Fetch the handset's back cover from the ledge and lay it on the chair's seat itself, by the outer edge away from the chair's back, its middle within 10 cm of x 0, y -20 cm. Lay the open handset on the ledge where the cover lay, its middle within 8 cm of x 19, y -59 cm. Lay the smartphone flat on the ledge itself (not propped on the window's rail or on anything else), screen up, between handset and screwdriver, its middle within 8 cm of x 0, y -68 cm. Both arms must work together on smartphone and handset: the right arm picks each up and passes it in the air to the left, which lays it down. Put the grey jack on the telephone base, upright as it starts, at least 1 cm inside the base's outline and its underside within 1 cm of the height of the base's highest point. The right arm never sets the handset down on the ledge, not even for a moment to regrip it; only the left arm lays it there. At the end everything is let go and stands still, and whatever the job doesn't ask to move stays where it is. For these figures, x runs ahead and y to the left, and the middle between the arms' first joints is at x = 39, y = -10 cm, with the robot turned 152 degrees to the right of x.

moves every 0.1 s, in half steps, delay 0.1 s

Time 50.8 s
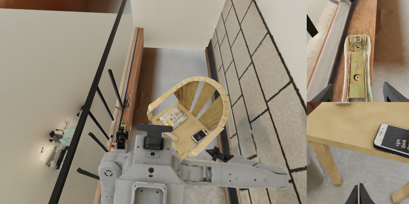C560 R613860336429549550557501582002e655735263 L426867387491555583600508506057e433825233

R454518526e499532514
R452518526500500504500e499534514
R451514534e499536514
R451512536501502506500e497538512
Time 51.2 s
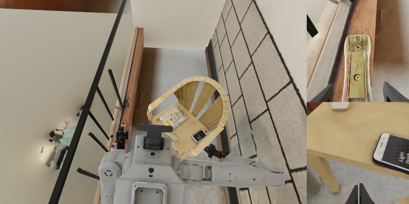C560 R606862342428548550557501582002e655741265 L426867387491555583600508506057e433825233

R449512536501502506500e497540512
R447510543502502506500e495542510
R448506545502502506500e495544506
R449506540502504506500e492544503
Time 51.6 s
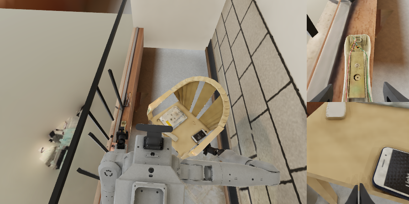C560 R597864351427545551558501582002e654747268 L426867387491555583600508506057e433825233

R446518525499506506500e492546497
R444520525497508506500e489554493
R438518529499508506500e487560491
R437514535499510508500e485562487
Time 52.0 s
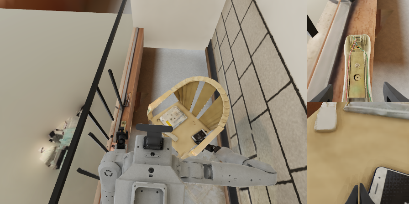C560 R593864357427543554560501580002e653752268 L426867387491555583600508506057e433825233

R445510537499512508500e483562485
R452512528499512506500e482558481
R461512517499512506500e482550477
R471510512497512506500e484544477
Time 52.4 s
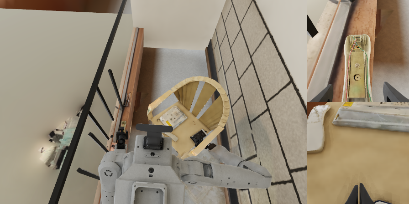C560 R584864367430539560566502575002e650763266 L426867387491555583600508506057e433825233

R479508514496512504500e484540475
R487504517498512504500e482538473
R493502517498514504500e482536471
R499506510498514502500e481534467
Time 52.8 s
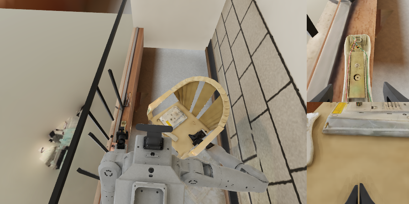C560 R581863371434538565571504570002e648769262 L426867387491555583600508506057e433825233

R502506506498516502500e481530465
R508506503496516502500e481528463
R516504503496516502500e481524461
R522502502496516500500e481522461
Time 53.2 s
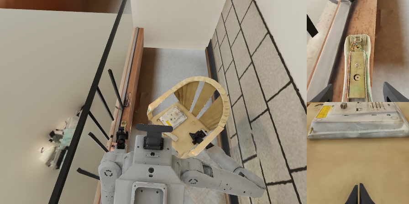C560 R584863376442538572579505561002e644775255 L426867387491555583600508506057e433825233

R526504498496516500500e481518461
R528506494496516500500e481516459
R531506491496516498500e481514459
R535504489496516498500e481512459
